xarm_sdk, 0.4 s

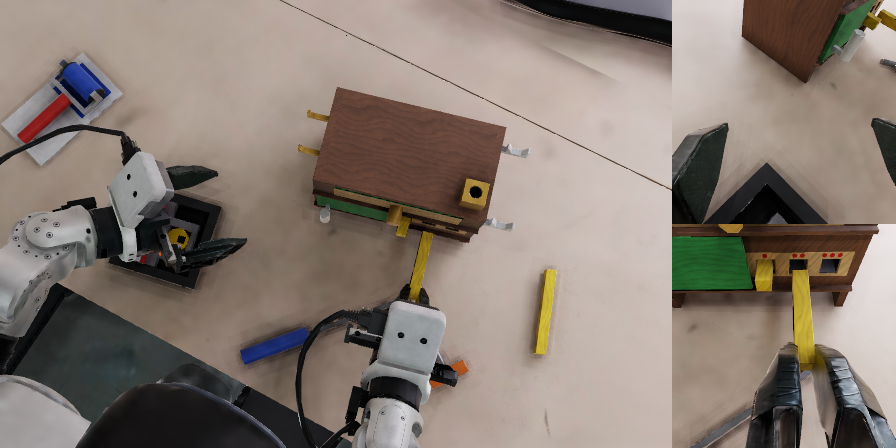R 251 -54 54, 83 23 -51, 27 -96 0, 10. L 233 160 52, 68 -61 -39, -55 -79 27, 82. Camera 146 -27 832, 17 10 -98, 50 -87 0
right.set_servo_cartesian([251.4, -54.3, 54.3, 179.9, -59.5, 15.8])
right.set_gripper_position(109)
left.set_servo_cartesian([233.2, 160.5, 52.4, 145.7, -61.5, -4.1])
left.set_gripper_position(850)

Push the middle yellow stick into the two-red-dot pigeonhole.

right.set_servo_cartesian([256.8, -51.9, 54.7, 180.0, -59.6, 15.8])
right.set_gripper_position(0)
left.set_servo_cartesian([233.2, 160.4, 52.5, 145.6, -61.5, -4.0])
